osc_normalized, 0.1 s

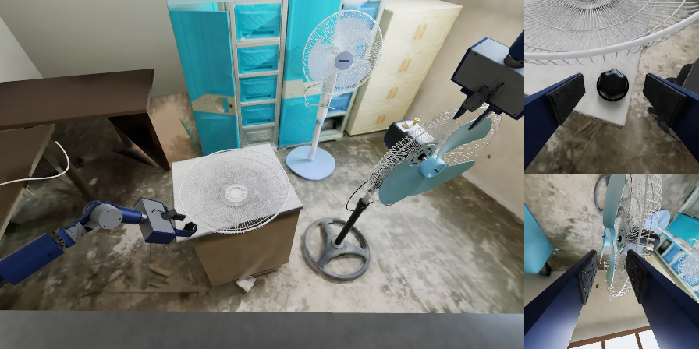R 610 -515 466, 30 -28 -91, 87 47 15, 35. L 551 280 38, 33 -50 -80, -83 -56 0, 72. Base. Camera 117 0 780, 68 0 -73, 0 -100 1

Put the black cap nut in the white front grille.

[0.000, 0.000, 0.000, 0.000, 0.000, 0.000, 0.23, 0.013, -0.021, -0.033, 0.000, 0.000, 0.000, -0.61, 0.000, 0.000, 0.000]
